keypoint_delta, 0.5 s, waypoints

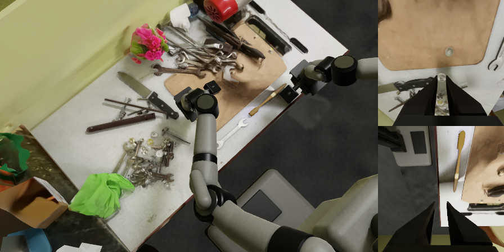R 363 1116 454, 0 100 0, -66 0 75, 24. L 3 1190 394, -1 100 1, 59 1 -80, 18. Camera 1238, 0 96 28, 100 0 0

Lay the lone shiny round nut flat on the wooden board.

R500500500503500496497500503 L579506544497499502503500495
